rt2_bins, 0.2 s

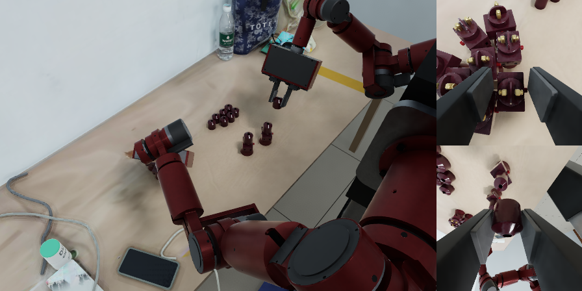R 389 -116 189, -4 50 -86, -100 -7 1, 28. L 567 174 66, 26 -51 -82, -90 -44 -1, 40. Camera 77 584 895, 38 -50 -78, -79 -61 0

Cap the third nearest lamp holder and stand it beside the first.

0 128 128 128 128 128 128 201 128 128 128 128 128 128 138
